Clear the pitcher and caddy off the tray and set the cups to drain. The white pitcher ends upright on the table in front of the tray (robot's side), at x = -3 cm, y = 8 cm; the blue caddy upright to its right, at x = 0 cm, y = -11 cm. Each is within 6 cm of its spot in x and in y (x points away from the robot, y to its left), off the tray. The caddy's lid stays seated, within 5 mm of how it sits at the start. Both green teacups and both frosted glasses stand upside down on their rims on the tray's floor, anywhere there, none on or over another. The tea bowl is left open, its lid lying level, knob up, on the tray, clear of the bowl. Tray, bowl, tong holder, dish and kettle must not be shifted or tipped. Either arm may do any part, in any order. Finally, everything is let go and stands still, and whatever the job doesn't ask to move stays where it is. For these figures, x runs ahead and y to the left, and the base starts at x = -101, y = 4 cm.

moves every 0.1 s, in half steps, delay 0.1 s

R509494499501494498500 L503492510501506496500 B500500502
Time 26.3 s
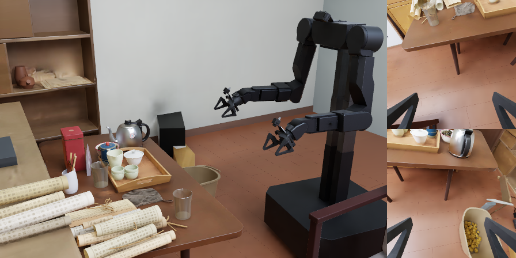C521 R533672780417551476465486592099e642651828 L583677655424554463464514592099e695652690

R517486500500486496500 L504486518503510493500
R530474507498478495500 L505468532504518489500
R533468519502476494500 L509460538504524484500
R535464520504474495500 L512450537502526484500
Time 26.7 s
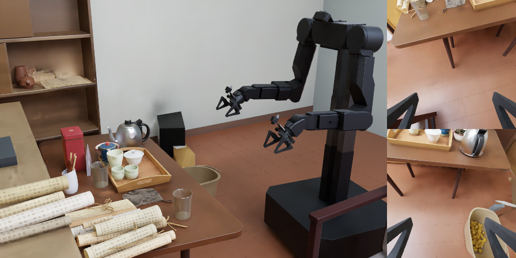C521 R538670777424555466453489587099e642650833 L584675661427563472474512596099e695651689

R536460513500472496500 L510448542504528484500
R537458516500472496500 L507444543504528484500
R537462520502472494500 L504442540503528486500
R536462518502472494500 L499436538504528489500
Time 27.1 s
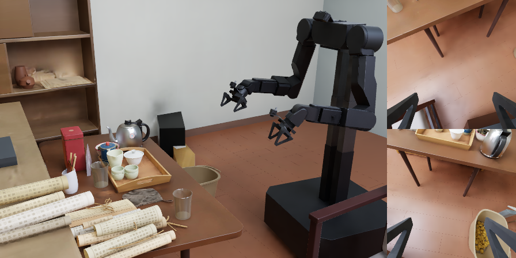C521 R547665778437559450434493575099e642646844 L588669671435575490494509599099e696650683

R532464516502474494500 L501444537503526486500
R518476515503486499500 L497458520500516494500
R514480514503488499500 L496464518501514498500
R521484508500486496500 L504472518501514492500
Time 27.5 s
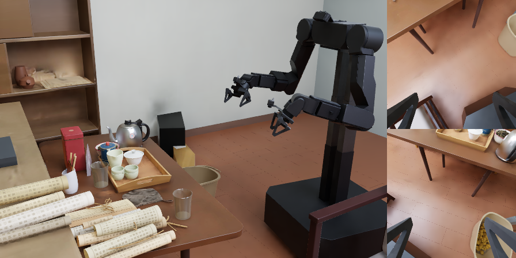C521 R553659778449562441423496563099e640641852 L589662678442582502509504599099e692648679

R517482513501488498500 L501468515500514494500
R515486512501490496500 L495468513501512498500e485478456
R510490508503492499500 L496478505498508499500e492476452
R516484508503488499500 L502478507496512494500
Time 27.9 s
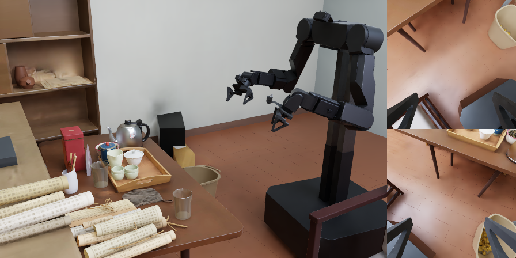C521 R556657779455563437418499557099e639639856 L590658683447585509518501598099e689646675

R525478507500482496500 L503470520501516492500
R514482507501488498500 L494470517501512498500e481482470
R504494508 L491480501e493484474
L499494491
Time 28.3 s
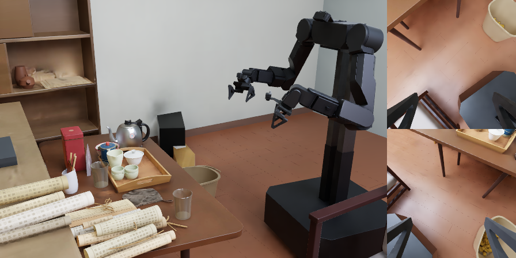C521 R559654780462564433413501550099e638636859 L591655686453587513524499597099e687643670

L498494495
L497494497
L496494499
L497494497
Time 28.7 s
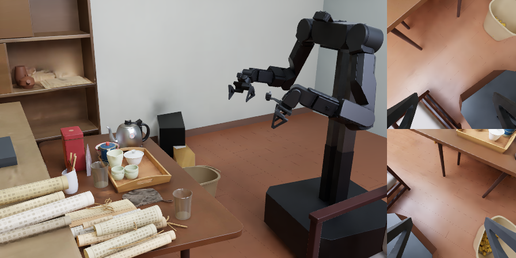C521 R560654780462564433413500550099e638636859 L591655685453587512525500597099e687642669

L497494497
L499496497
hold
hold
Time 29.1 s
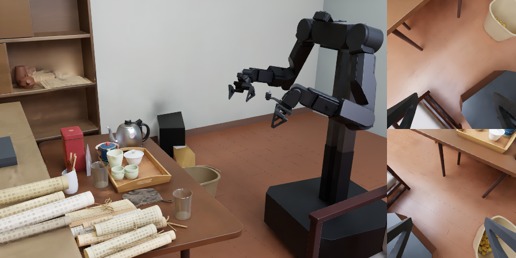C521 R560654780462564433413500549099e637636859 L591655685452587512525500597099e687642668

hold
B505500500
B510500500
B515500500
B519500500
B521500500
B521500500
